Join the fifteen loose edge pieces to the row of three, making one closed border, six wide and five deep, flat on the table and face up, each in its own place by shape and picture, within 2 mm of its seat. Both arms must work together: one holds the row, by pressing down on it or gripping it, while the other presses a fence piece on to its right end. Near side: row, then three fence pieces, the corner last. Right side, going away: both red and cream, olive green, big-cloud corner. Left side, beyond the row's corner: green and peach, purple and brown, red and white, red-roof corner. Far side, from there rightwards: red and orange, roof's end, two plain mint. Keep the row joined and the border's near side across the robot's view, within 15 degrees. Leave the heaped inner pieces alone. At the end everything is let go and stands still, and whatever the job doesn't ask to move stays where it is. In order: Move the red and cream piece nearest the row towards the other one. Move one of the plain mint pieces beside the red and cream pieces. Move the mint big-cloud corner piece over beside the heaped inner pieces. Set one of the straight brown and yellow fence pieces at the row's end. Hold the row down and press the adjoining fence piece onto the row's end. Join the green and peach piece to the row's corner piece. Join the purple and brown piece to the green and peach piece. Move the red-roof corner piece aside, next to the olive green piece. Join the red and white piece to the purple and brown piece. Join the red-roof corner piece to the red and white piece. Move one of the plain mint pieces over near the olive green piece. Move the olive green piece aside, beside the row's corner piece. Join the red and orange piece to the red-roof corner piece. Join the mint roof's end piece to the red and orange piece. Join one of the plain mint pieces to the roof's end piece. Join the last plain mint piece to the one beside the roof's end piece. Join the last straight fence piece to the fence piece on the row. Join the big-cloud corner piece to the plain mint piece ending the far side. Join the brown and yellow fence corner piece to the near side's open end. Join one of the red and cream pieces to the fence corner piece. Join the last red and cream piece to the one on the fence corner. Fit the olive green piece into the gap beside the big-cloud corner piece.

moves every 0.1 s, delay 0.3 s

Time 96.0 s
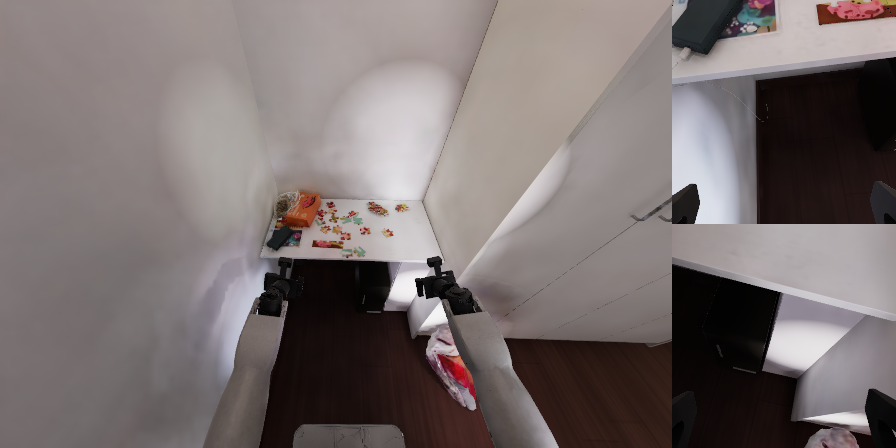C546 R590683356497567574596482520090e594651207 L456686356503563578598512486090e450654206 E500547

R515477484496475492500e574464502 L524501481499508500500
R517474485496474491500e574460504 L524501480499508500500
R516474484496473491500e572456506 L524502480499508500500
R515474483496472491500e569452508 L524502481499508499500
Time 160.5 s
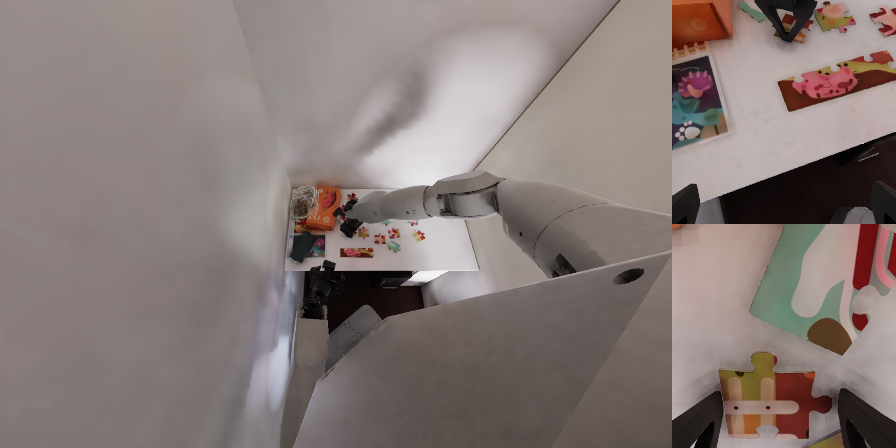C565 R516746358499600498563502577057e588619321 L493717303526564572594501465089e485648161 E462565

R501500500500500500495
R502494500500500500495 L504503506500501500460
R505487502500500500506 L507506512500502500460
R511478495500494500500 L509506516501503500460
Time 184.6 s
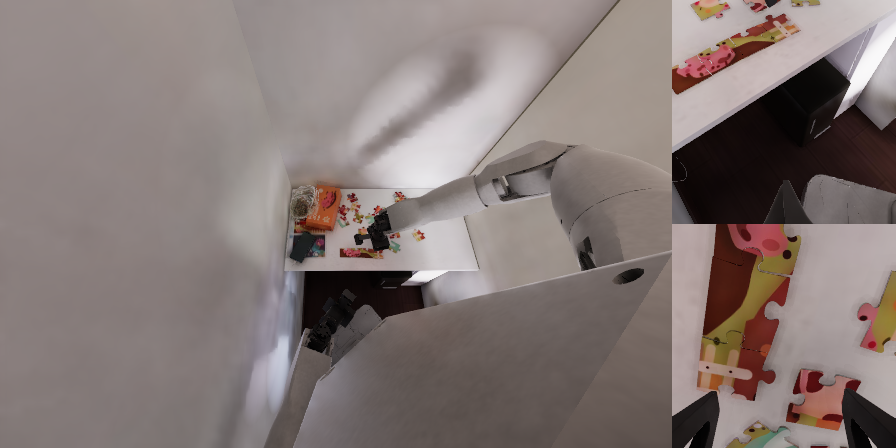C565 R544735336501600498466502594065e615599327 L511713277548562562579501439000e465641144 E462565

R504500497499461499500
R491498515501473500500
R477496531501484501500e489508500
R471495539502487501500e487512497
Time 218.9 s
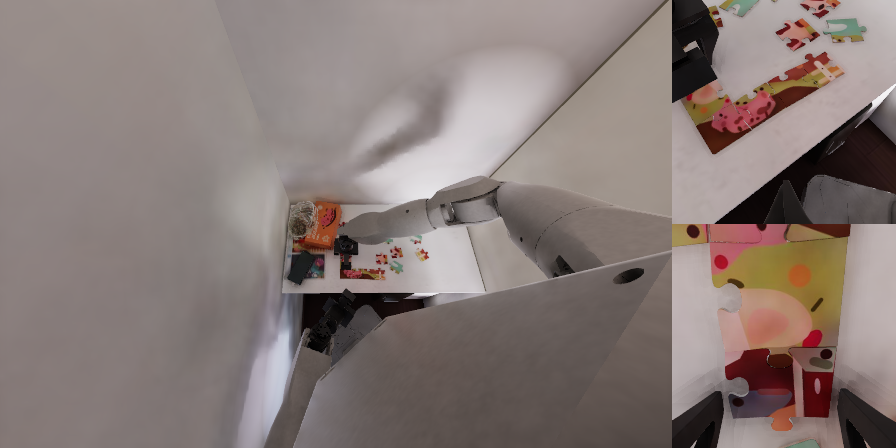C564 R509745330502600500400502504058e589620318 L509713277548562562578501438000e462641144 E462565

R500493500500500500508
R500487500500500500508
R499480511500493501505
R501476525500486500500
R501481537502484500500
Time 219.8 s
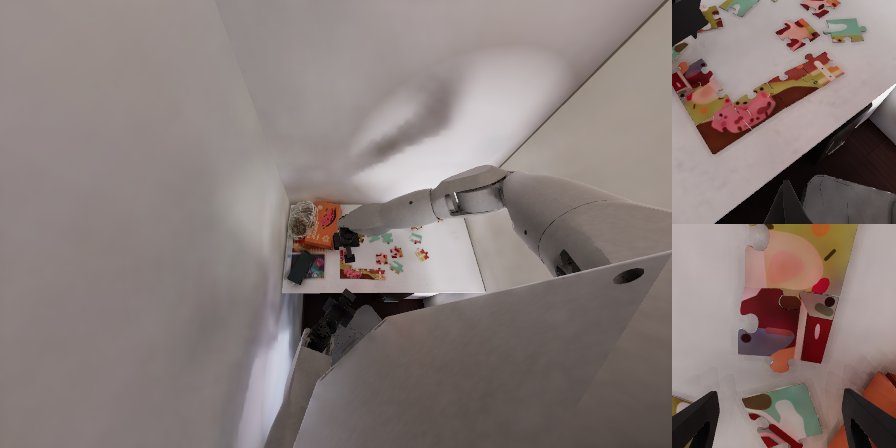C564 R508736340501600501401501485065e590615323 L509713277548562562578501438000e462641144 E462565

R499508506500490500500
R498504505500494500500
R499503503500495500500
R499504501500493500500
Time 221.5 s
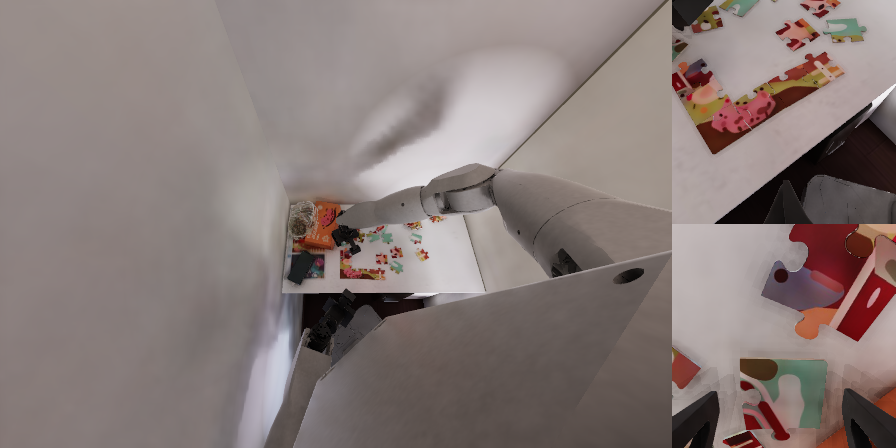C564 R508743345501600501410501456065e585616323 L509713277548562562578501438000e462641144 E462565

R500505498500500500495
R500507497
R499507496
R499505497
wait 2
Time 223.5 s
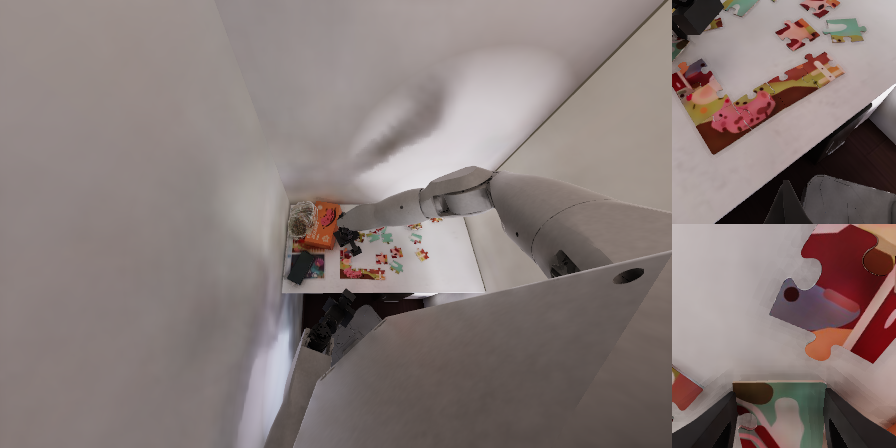C564 R509745344502600501410502456045e584617323 L509713277548562562578501438000e462641144 E462565

R500476497500508501500
R511466491500516500500
R513476497501528500500
R512492504501537499500
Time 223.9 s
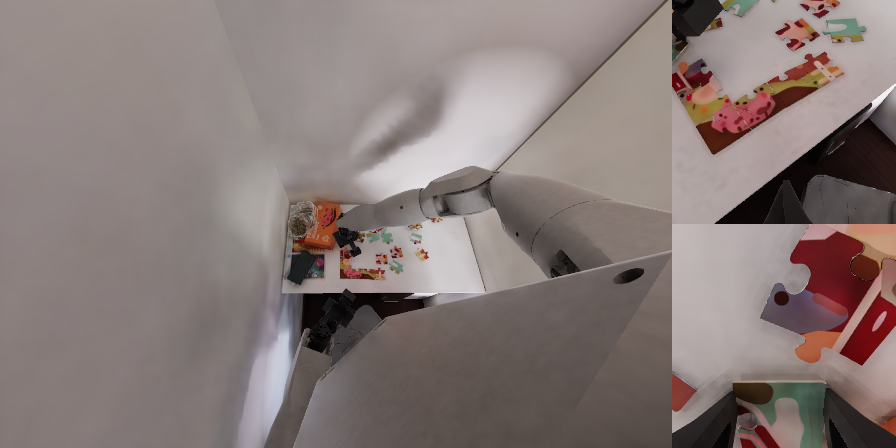C564 R507743341501600500409501459045e586616323 L509713277548562562578501438000e462641144 E462565

R510502499500539499500
R503503492499538500500
R502502492499539499500
R501500496500539500500
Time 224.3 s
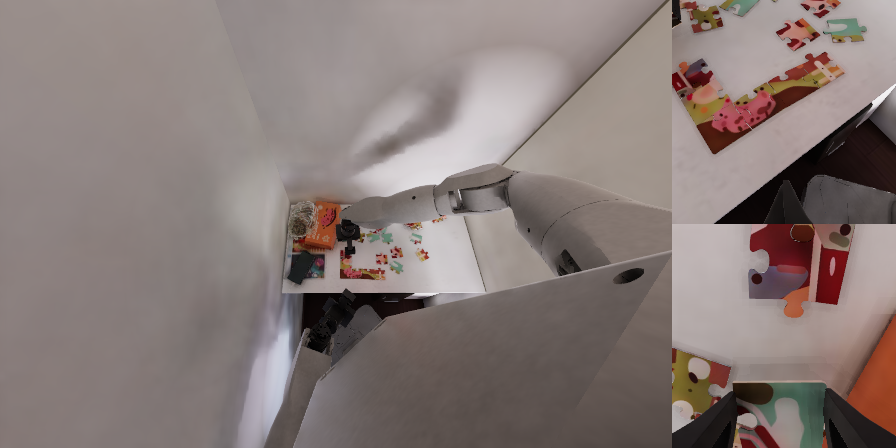C564 R511736343501600502400500508045e594616321 L509713277548562562578501438000e462641144 E462565

R512498487500528500500
R524496477499518500500
R528497475498512499500
R532502480499513498500
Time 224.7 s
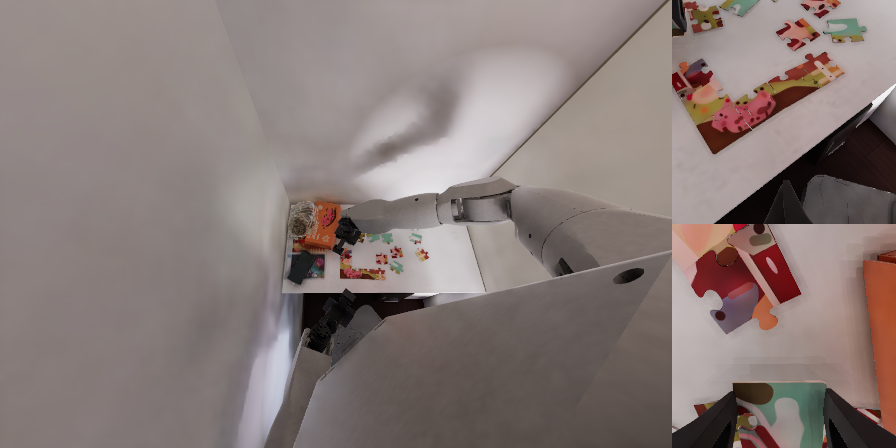C564 R510735342500600503418499557045e597620315 L509713277548562562578501438000e462641144 E462565

R525502485499514500500e521495493
R518501486499512500500e516496495
R511505494500511499500
R504510498500511500500
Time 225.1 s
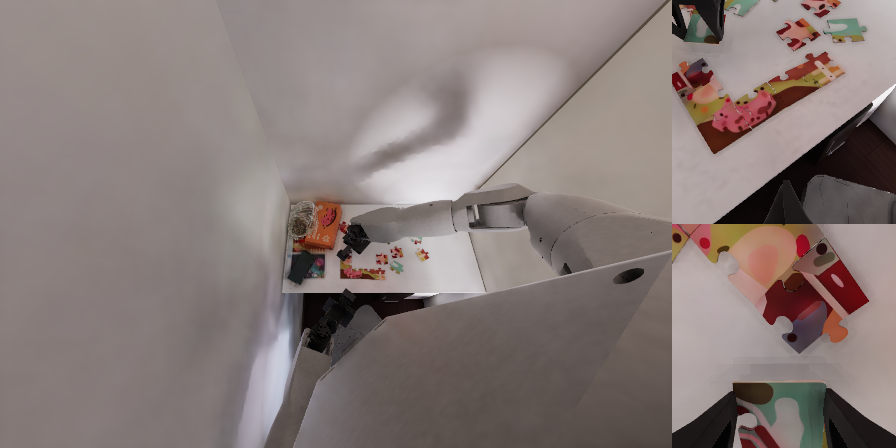C564 R521737331501600500431501572045e605620311 L509713277548562562578501438000e462641144 E462565

R500511499499510501500
R500510496499508500500
R501505496499505500500
R500504499499505500500
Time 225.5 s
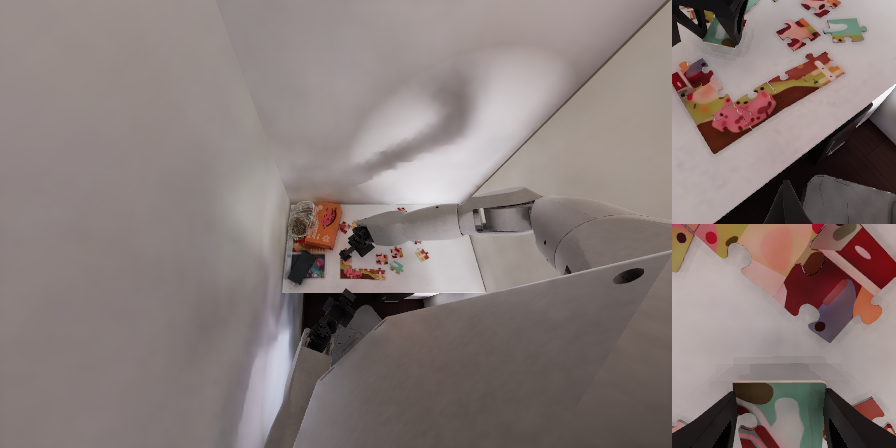C564 R524740330501600500442500582045e608621308 L509713277548562562578501438000e462641144 E462565

R499504502500507500500
R499505503500509500500
R499505499499509500500
R500506498499507500500
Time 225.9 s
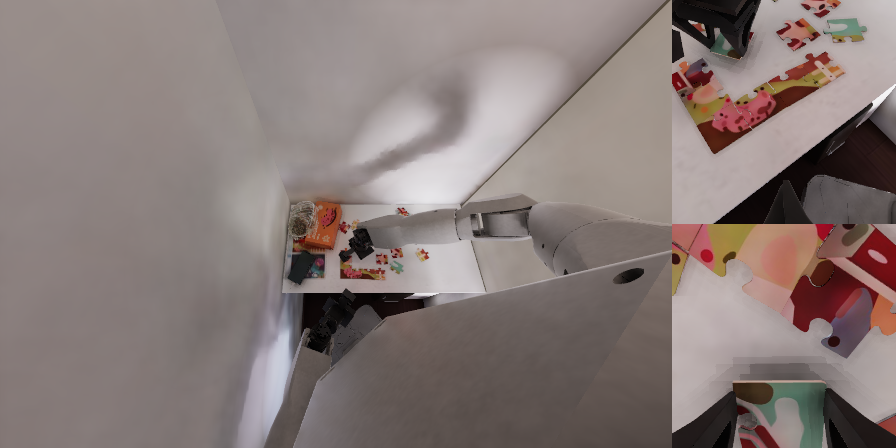C564 R524743330501600500449501586045e607624305 L509713277548562562578501438000e462641144 E462565

R500503498499504500500
hold
R499497501
R499498501
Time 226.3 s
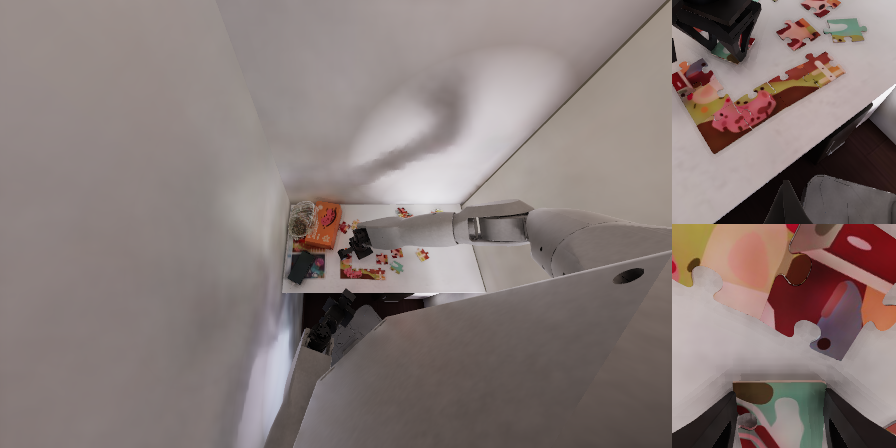C564 R524745329501600499458501591045e606626303 L509713277548562562578501438000e462641144 E462565

R499498501
R499498501
R499498501
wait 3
R500498500500500500522
R500498500500500500522
R500493501501500500513
R500487500
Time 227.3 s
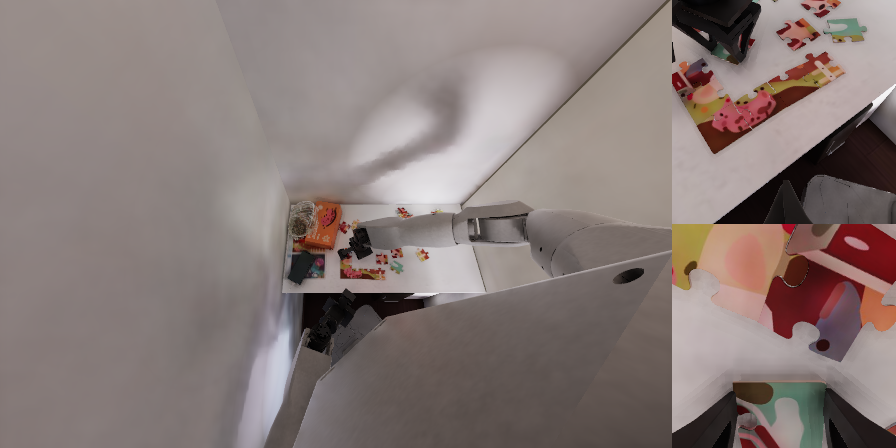C564 R524745329501600499458502591053e606626303 L509713277548562562578501438000e462641144 E462565

R492477515500491501500
R488472532500483500500
R488478533502469501500
R488485525503458503500
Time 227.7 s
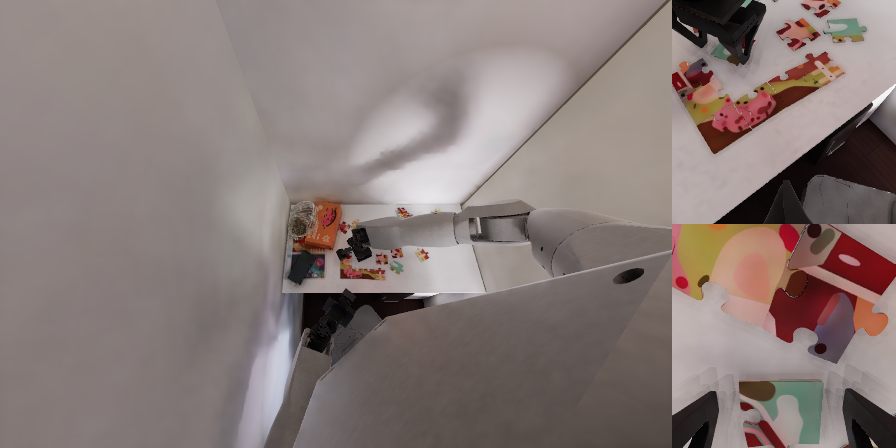C564 R523742327501600497455504589066e606624306 L509713277548562562578501438000e462641144 E462565

R498494509501454501500
R503499501500454500500
R502498502500454500500
R499496506500455501500
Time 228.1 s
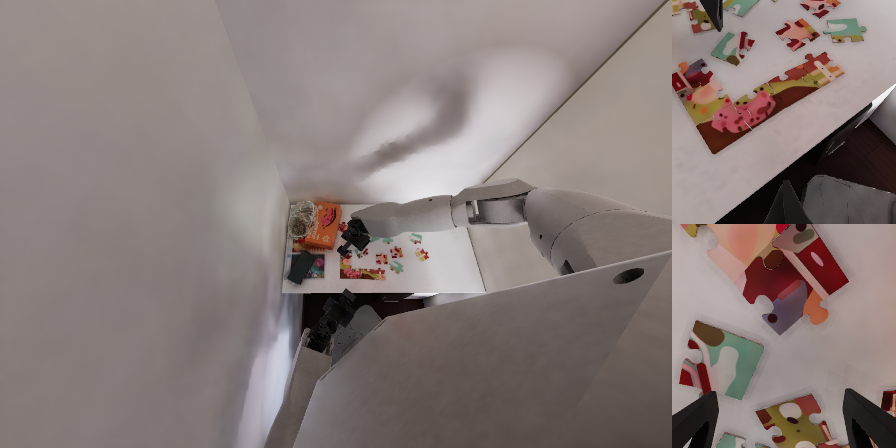C564 R519736337500600499414500552066e603617315 L509713277548562562578501438000e462641144 E462565

R496494509501455502500
R496494509501454502500e490482519
R492494520501469500500e486487516
R485492532501483500500
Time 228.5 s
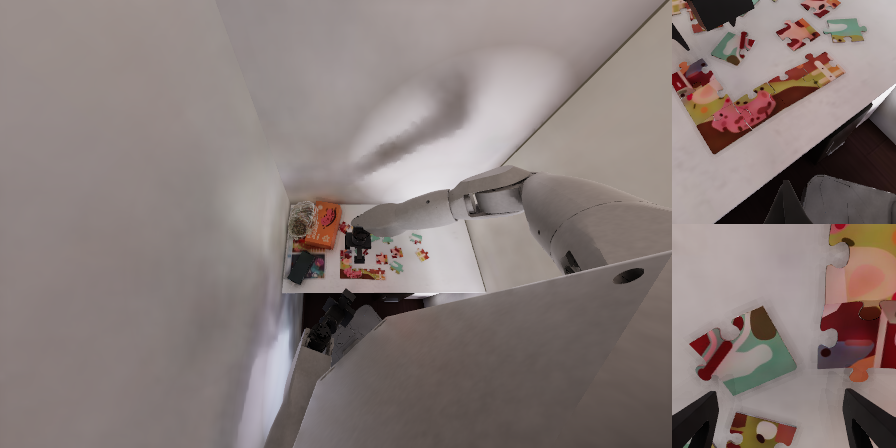C564 R520737335501600498401500486066e601613321 L509713277548562562578501438000e462641144 E462565

R479492541502488501500
R482493527501492501500
R484497523501491500500
R486501524500487499500
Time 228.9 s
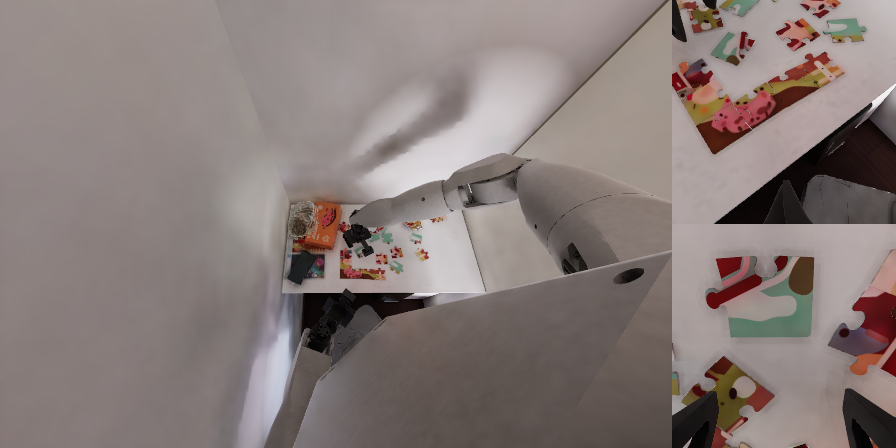C564 R518736345501600499412500453066e596609326 L509713277548562562578501438000e462641144 E462565

R487502528500487499500e478503502
R489498519500493500500e487503500
R493499511501497500500
R498504503500495500500
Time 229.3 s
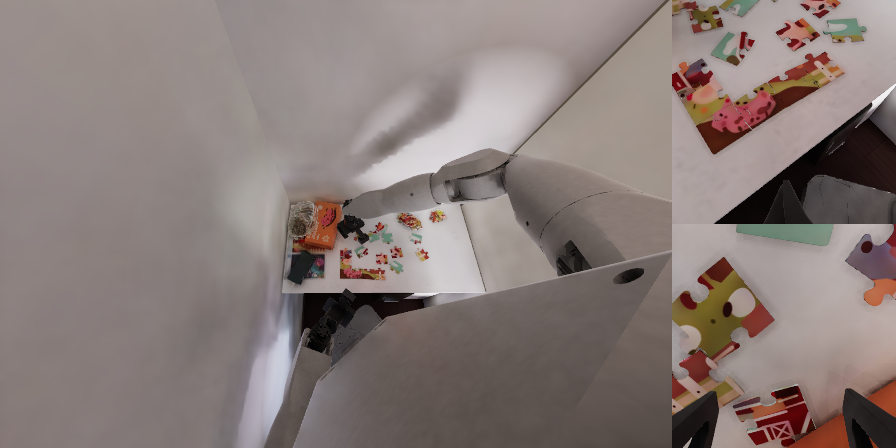C564 R513736355502600499420501440066e589609329 L509713277548562562578501438000e462641144 E462565

R500506503500494499500
R499505504500495499500
R497503505500495500500
R496502507500494500500
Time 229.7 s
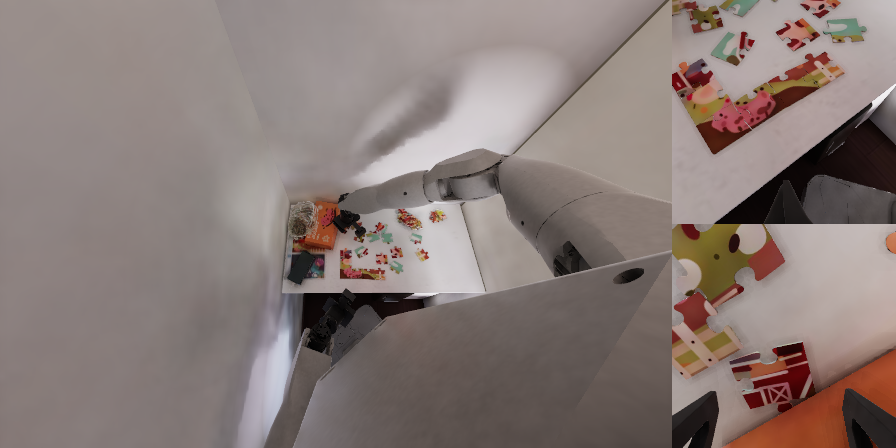C564 R510736359501600501424501436066e585609329 L509713277548562562578501438000e462641144 E462565

R496502508501494500500
R497503507501495499500
R498503503500496500500
R500504501500495500500e498505496
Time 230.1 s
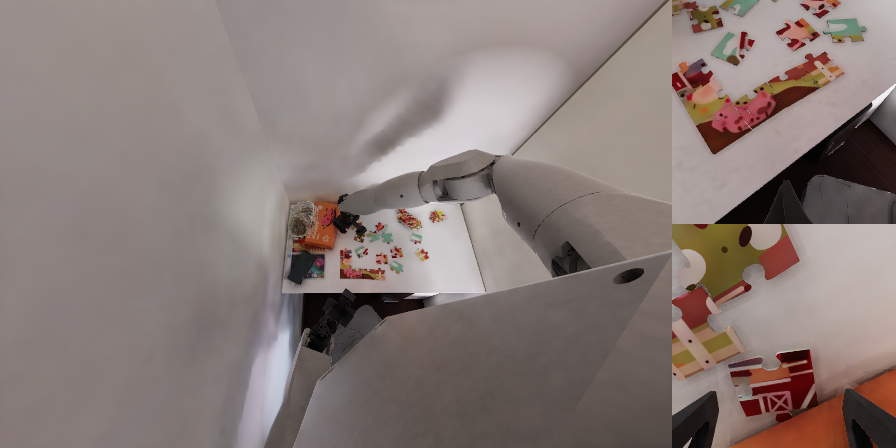C564 R509738362501600501429501430066e582610329 L509713277548562562578501438000e462641144 E462565

R502504500500495499500e499505495
R503505499500497499500
R504507496499496499500
R503507496499495500500
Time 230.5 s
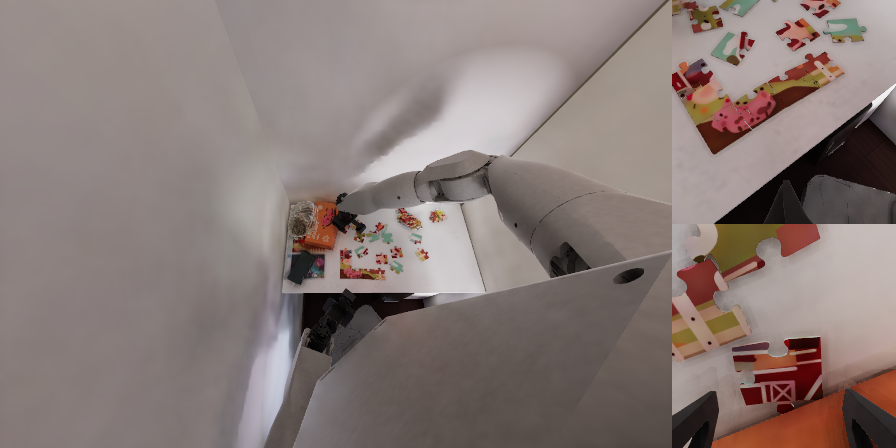C564 R508738365500600503433502426066e580611329 L509713277548562562578501438000e462641144 E462565

R503505498500496500500
R502504500500496499500
R502504500500496499500
R500504500501496500500e499504496
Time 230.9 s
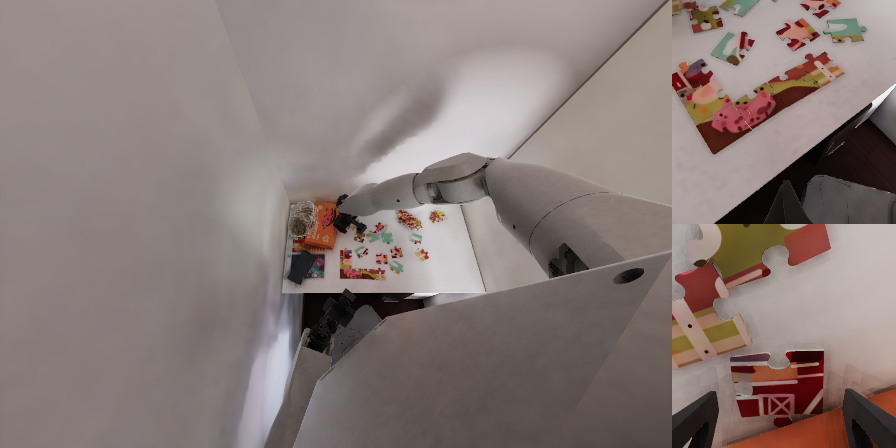C564 R509741362501600501437501422066e579612328 L509713277548562562578501438000e462641144 E462565

R499502500500497500500e501504496
hold
R504502497
R503501497
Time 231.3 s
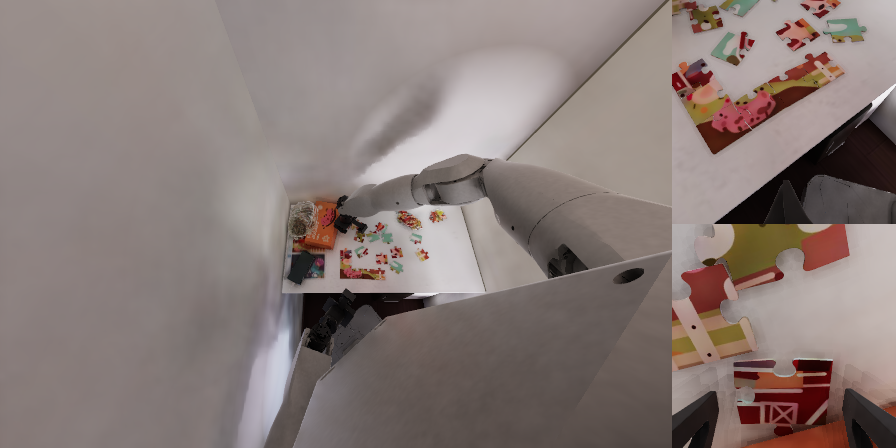C564 R508742364500600502441502419066e578612328 L509713277548562562578501438000e462641144 E462565

R502500498
hold
hold
R500503500
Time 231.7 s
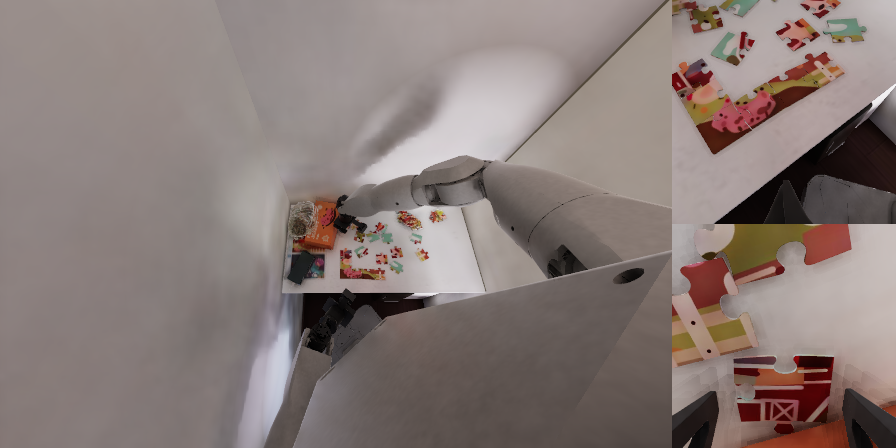C564 R509742364501600502441502419066e578613327 L509713277548562562578501438000e462641144 E462565

R500506499
R500507499
R499506498
R499503499
R499501499
hold
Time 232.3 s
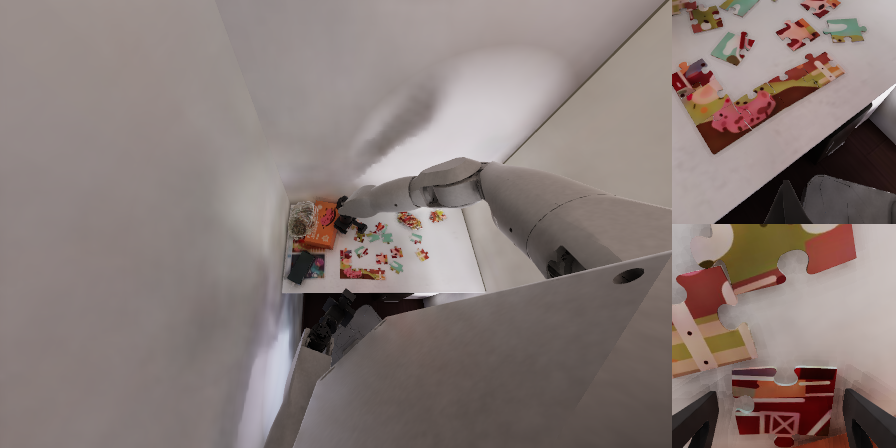C564 R509745363502600501442502419066e577614327 L509713277548562562578501438000e462641144 E462565

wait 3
R496495502
R493489505
R494490504
R497493503
R499495503
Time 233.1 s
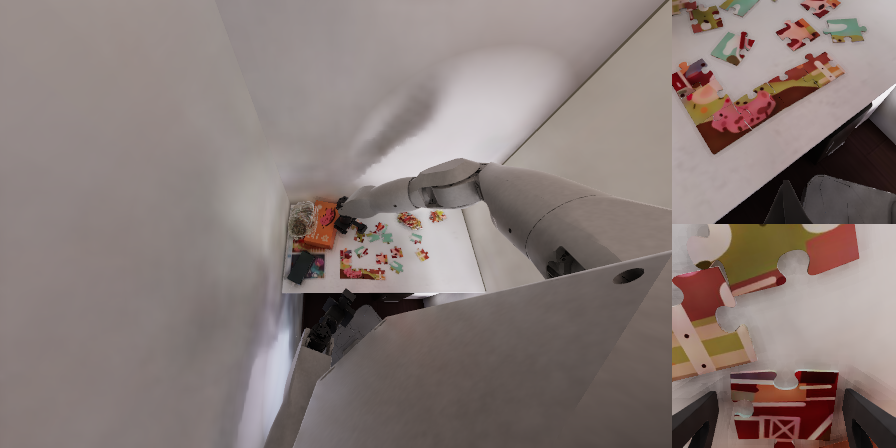C564 R509745363502600501442502419066e576614327 L509713277548562562578501438000e462641144 E462565

R499496503
R498496503
R499496503
R499496503
R499497502
R499498501
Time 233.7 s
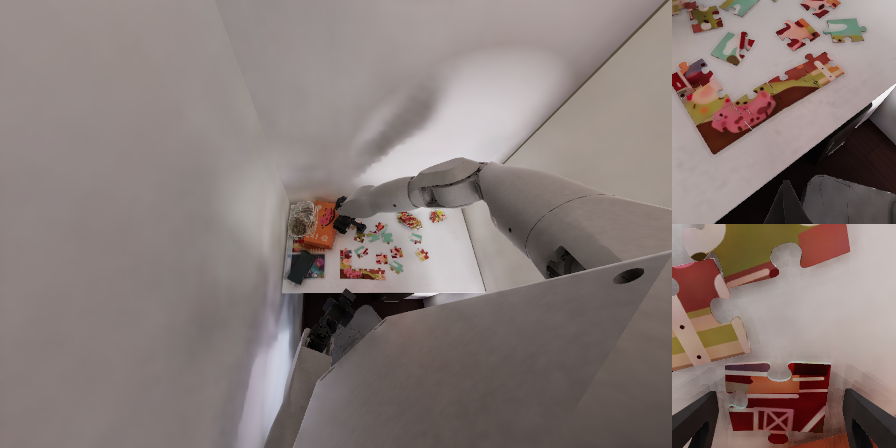C564 R508744363502600501442502418066e576614327 L509713277548562562578501438000e462641144 E462565

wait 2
R501502499
R502504498
R503506497
R504508497
R503506497
R502504496
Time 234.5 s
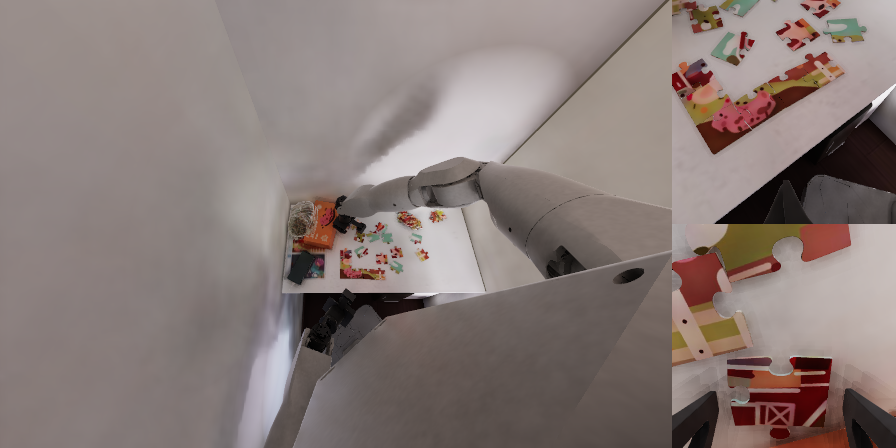C564 R508744364501600501442502419066e576614327 L509713277548562562578501438000e462641144 E462565

R502504497
R502504496
R502503497
R502504497
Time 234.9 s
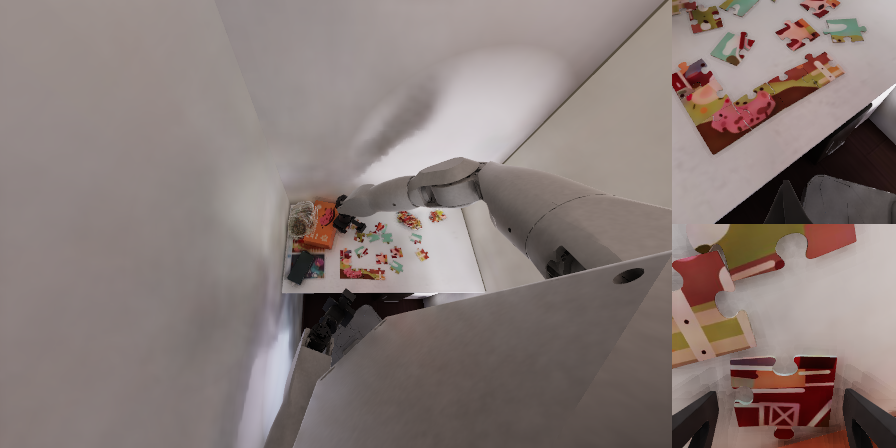C564 R508744364501600500441501419066e576614327 L509713277548562562578501438000e462641144 E462565

R502504497
R502503497
R503498500
R505493503
R505494502
R505498501
R503500500
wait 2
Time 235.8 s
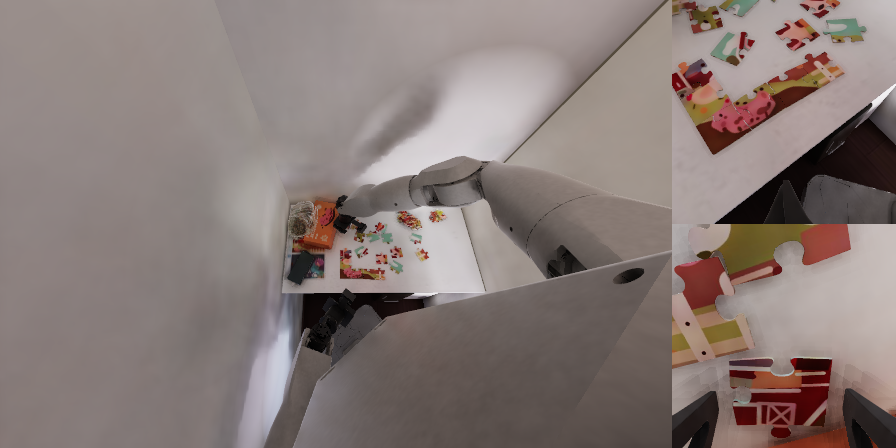C564 R509743364501600501442501419066e577613327 L509713277548562562578501438000e462641144 E462565

hold
R501503498
R500505497
R500506497
R498507496
R498506495
R500504496
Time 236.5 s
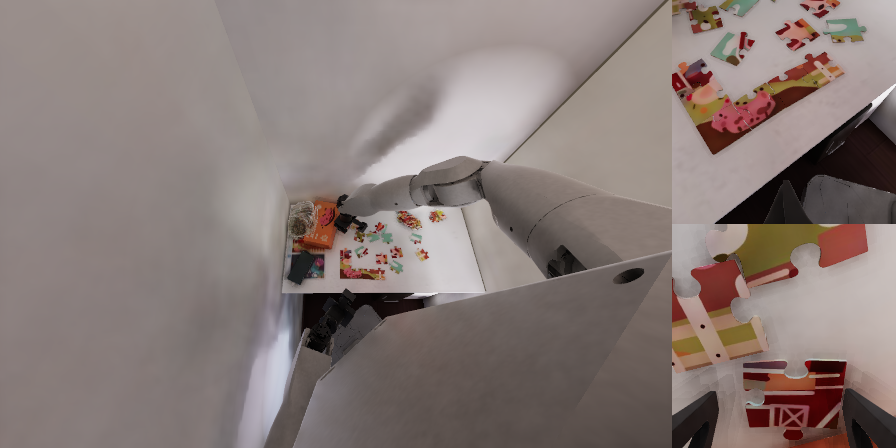C564 R509744365501600502441502419066e576613327 L509713277548562562578501438000e462641144 E462565

R501502497
R501502498
R500501498
R500501498
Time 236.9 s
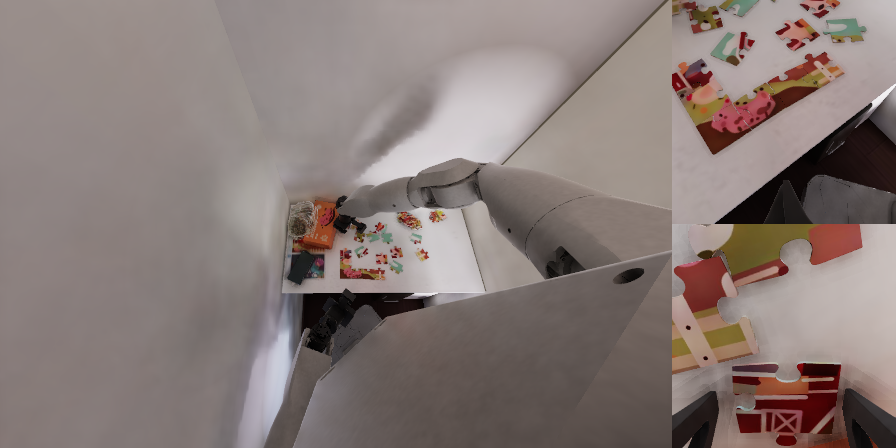C564 R509745364501600501441502419066e575614326 L509713277548562562578501438000e462641144 E462565

hold
hold
R500501499
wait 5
R500500499500500500495
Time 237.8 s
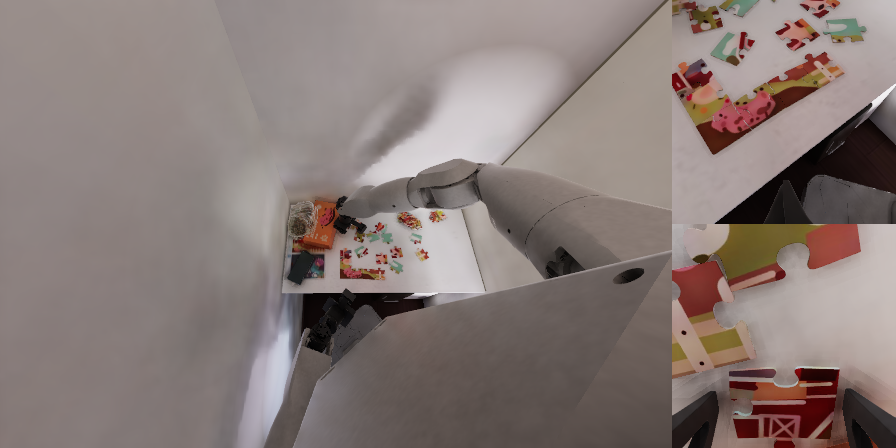C564 R509745364501600501441501419066e575614326 L509713277548562562578501438000e462641144 E462565

R500501499500500500495
R500500499500500500492
R500500499500500501492
R501500499500500500492
R502500499500500500492
R502500499500500500492
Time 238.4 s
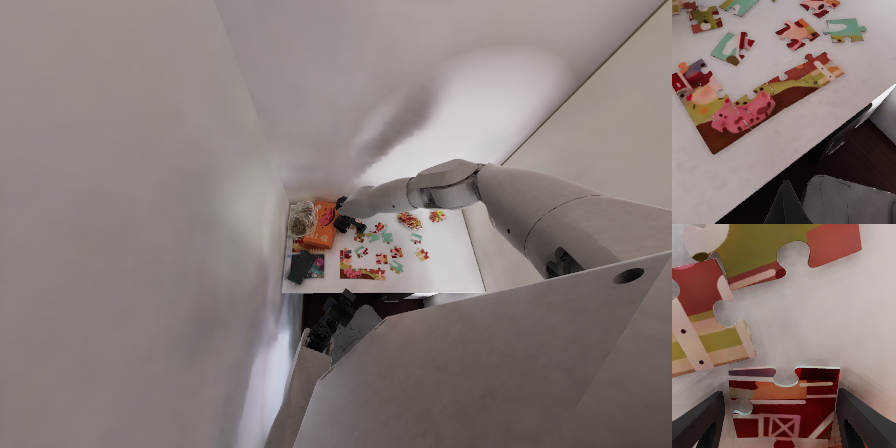C564 R508745364501600502442502419055e575614326 L509713277548562562578501438000e462641144 E462565

R502500499500500500492
R502500500500500500495
R502500500499500500506
R506499500
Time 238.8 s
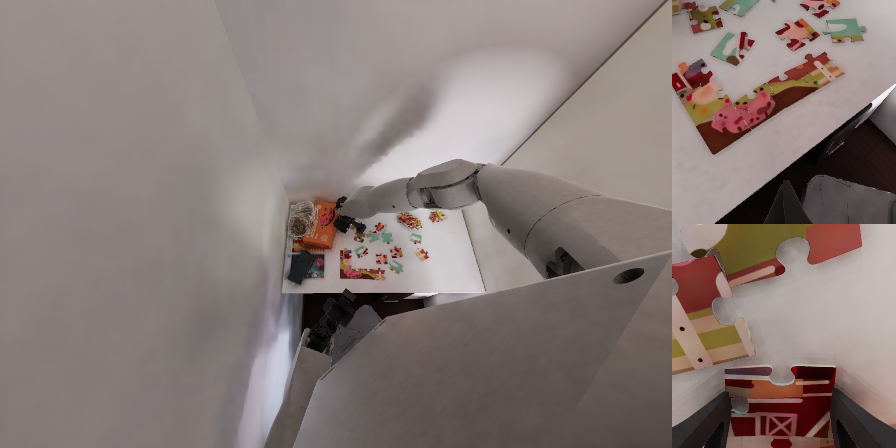C564 R508745364501600502442502419052e575614326 L509713277548562562578501438000e462641144 E462565

R508498501
R510498502
R512497503
R512487503
